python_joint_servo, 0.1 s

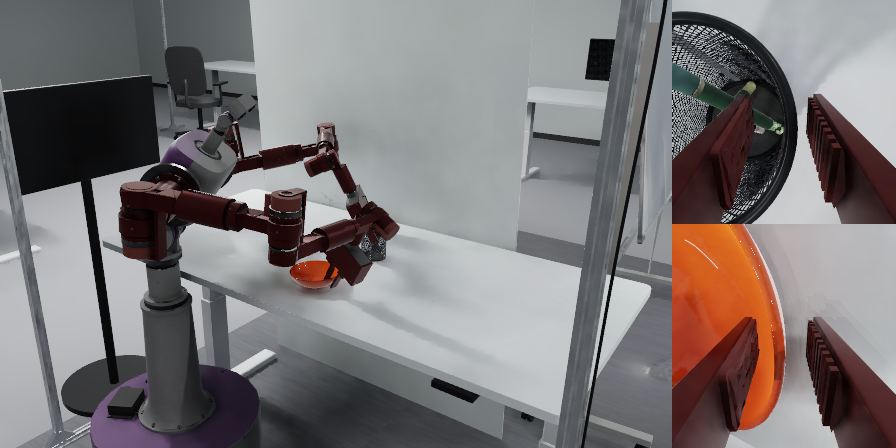R joints 30 75 0 -72 116 83 6, 421 -51 39, -37 34 -86, 64 -58 -50, 24. L joints -43 66 6 -109 -71 88 -88, 534 187 90, 43 8 -90, 5 -100 -6, 27. Camera 602 -1715 827, -9 93 -34, 99 10 0
right.servo_j([0.515, 1.313, -0.003, -1.251, 2.027, 1.444, 0.110])
right.gripper.move(0.024)
left.servo_j([-0.744, 1.155, 0.099, -1.900, -1.231, 1.535, -1.540])
left.gripper.move(0.027)

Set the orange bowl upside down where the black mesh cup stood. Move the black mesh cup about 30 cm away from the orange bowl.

left.servo_j([-0.747, 1.153, 0.094, -1.898, -1.234, 1.531, -1.530])
left.gripper.move(0.026)
